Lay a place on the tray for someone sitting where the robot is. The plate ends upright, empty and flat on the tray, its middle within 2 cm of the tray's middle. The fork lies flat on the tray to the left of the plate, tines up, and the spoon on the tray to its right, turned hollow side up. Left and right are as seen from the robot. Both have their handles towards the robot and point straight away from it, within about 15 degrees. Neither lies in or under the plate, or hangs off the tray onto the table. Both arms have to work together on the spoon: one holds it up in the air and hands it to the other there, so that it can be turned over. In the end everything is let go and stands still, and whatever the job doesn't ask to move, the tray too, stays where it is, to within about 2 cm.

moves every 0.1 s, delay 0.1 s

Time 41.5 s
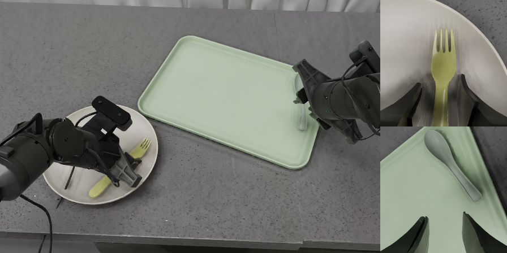C555 R552634357490581558562551440032 L468659341532588535575499434036

R499494500500501503500 L498501501
R499494500 L498501501
R499495500 L498500501
R499495500 L498500501
R499495500 L498500501
R499495501 L498500501
R499496501 L498500501
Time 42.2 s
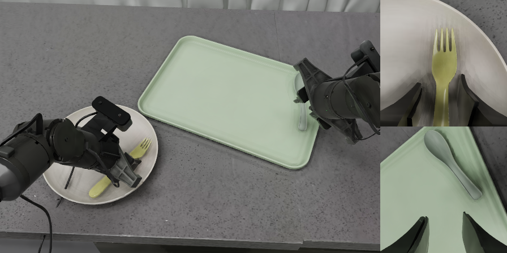C555 R552634356489581558560552439032 L468659341532588535575499434036

R499496501
R499496501
R499496501
R499496501
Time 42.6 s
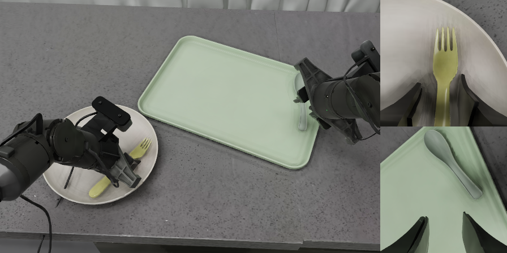C555 R552634356489581558560552439032 L467659341532588536575500434036

R499496501
R499496501
R499496501
R500496500
R500497500
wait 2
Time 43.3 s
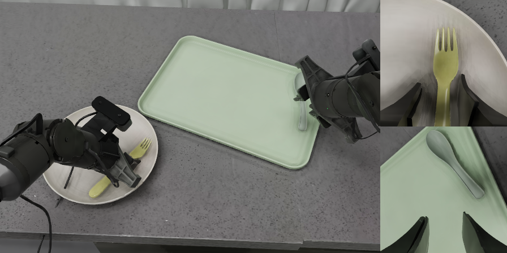C555 R552633357488580558559553439032 L467659341532588536575500434036

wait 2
L500500500500500500495
L500500500500500500495
L500500500500500500492
L500500500500500500492
L500500500500500500492
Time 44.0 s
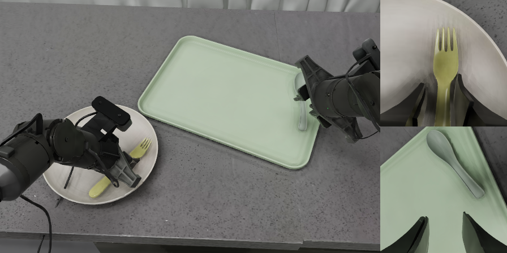C555 R552633356488580558559553439032 L467659341532588536575500434026

L500500500500500500492
L500500500500500500492
L500500500500500500492
L500500500500500500493
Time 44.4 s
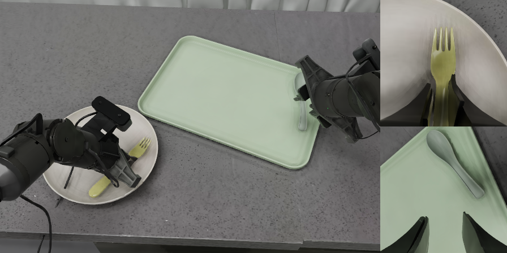C555 R552633356488580558559553439032 L467659341532588536575500434016

L500500500500500500494
L500500500500500500495
L500500500500500500495
L500500500500500500506
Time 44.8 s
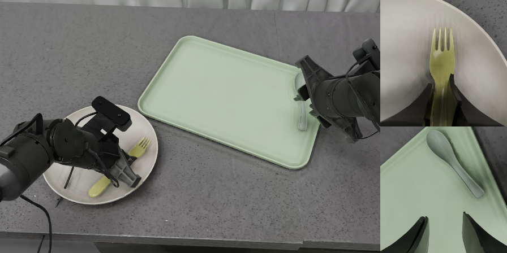C555 R552633356488580558559553439032 L467659341532588536575500434015

hold
hold
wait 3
L502485501
L503469502
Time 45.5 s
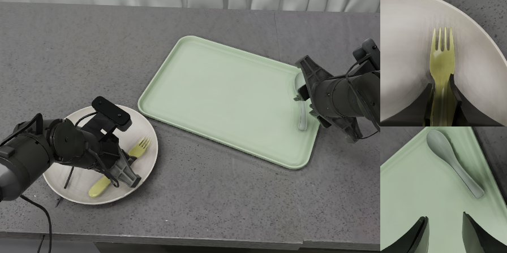C555 R552633356488580558559553439032 L467659341532588536575500434015

L504446507500497500500
L505430511501493500500
L511440534505481500500
L516457554507471500500
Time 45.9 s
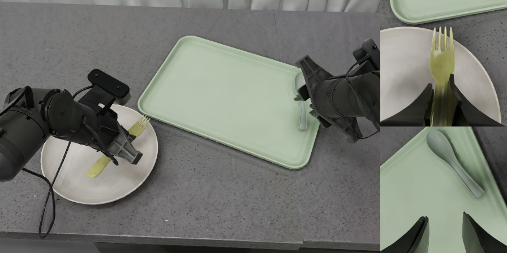C555 R552633356488580558559553439032 L469643346529587539579501439015

L525476568510466496500
L530484571513465493500
L526496554514474493500
L520503539514482494500
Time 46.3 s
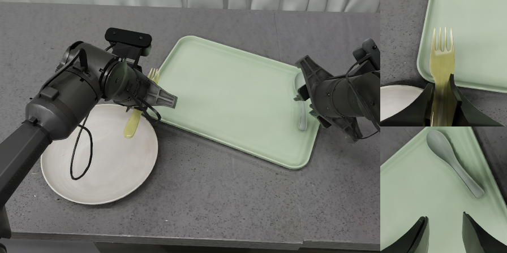C555 R552633356488580558559553439032 L479639369513582555597501475015

L510499521511491497500
L504491511508497499500
L500484505506500500500
L499481503506501501500
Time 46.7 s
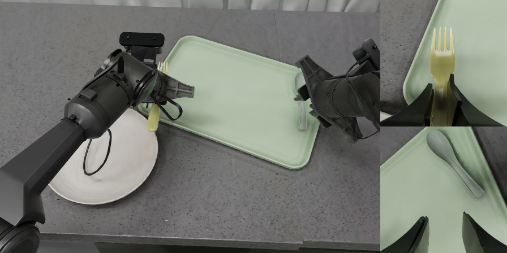C555 R552633356488580558559553439032 L482644373511580559599499484015

L499481502506501501500
L499481502506501501500
L499481502506502501500
L499481502506502501500
L499481502506502501500
L499481502506502501500
L499481502506502502500
L498481502506502502500
L499482502506502501500
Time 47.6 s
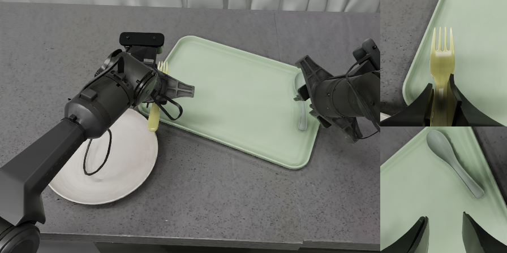C555 R552633356488580558559553439032 L482644373511579560599499484015

L499483501505502501500
L499483501505501501500
L499483500505501501500
L499483500505501501500
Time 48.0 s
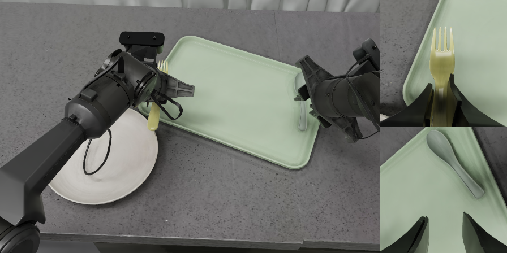C555 R552633356488580558559553439032 L482644374511579560599499484015

L499484500505501501500
L499484500504501501500
L499484500504501501500
L499484500504501501500
L499484500504501501500
L499484500504501501500
L499485500504501501500
L499486500504501500500
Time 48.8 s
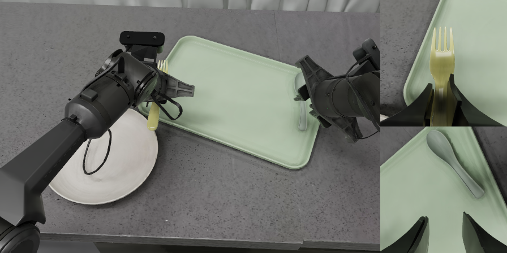C555 R552633356488580558559553439032 L482643374511579561599500483014

L499488500503501500500
L500491500
L500492500
L500492500
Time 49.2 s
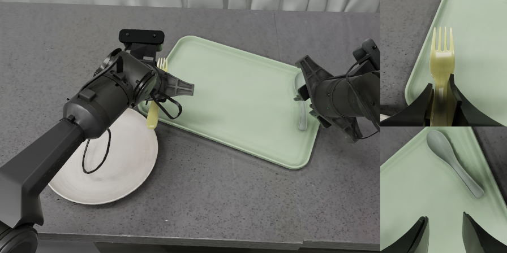C555 R552633356488580558559553439032 L482642374511578562599500483014

L500492500
L500492500
L500493500
L500495500
L500498501
hold
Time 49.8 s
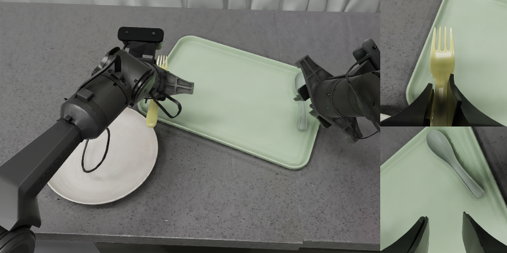C555 R552633356488580558559553439032 L481640374511577563598500482014

hold
hold
L503499508
L505499516
L508503526498499501500
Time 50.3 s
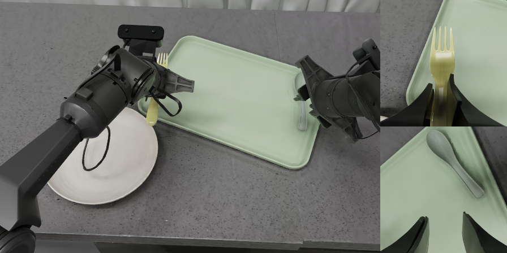C555 R552633356488580558559553439032 L483637376512575565598500482014

L509511531495498501500
L509518531493498501500
L508520529493499501500
L506521524493499500500
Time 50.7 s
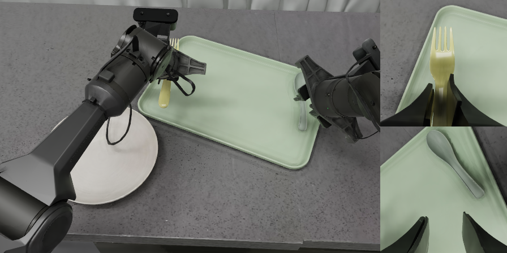C555 R552633356488580558559553439032 L489640387511577563598500482014

L503522521493499500500
L501524515493500500500
L500526510493500500500
L498524504493500500500
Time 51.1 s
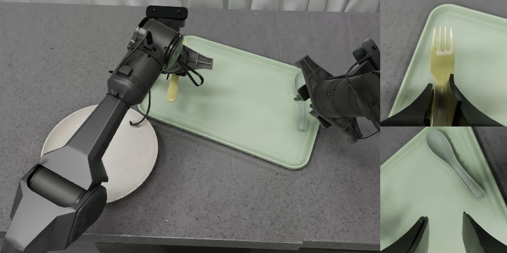C555 R552633356488580558559553439032 L491647393511580559598501481014

L497521500494500500500
L497518498495499500500
L497516498495499499500
L497514499496499499500
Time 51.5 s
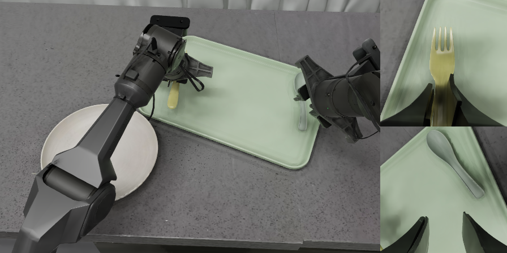C555 R552633356488580558559553439032 L491654393509583554598502481014

L497513499497499499500
L497507499
L497503499
L497497499
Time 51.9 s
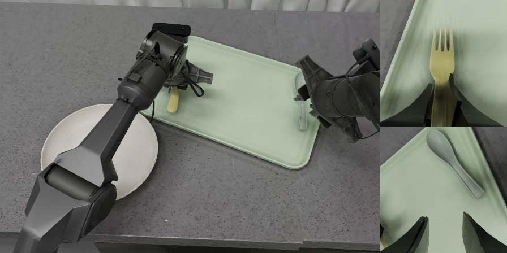C555 R552633356488580558559553439032 L491659393509585552598502480014

L496496499
L496495499
L496495499
L496495498
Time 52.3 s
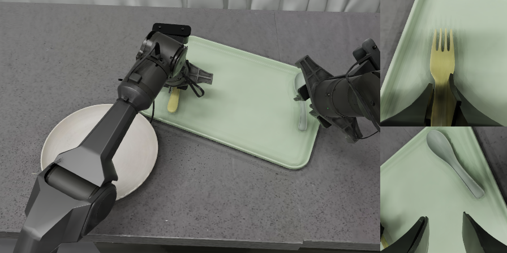C555 R552633356488580558559553439032 L491659393509585553598502480014

L496496498
L496497498
L496496498
L496496498
L496496498
L496496498
L496496498
L496496498499498498517
L496496499499498498517
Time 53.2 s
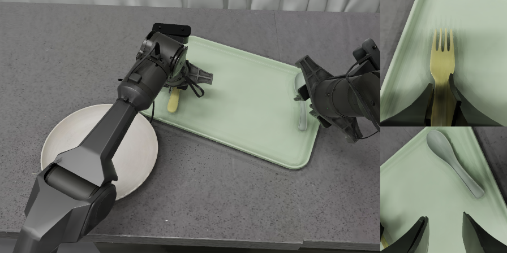C555 R552633356488580558559553439032 L491659393509585552598502480017

L496495499499498498510
L496495499
L496496498
L496498497498498499500
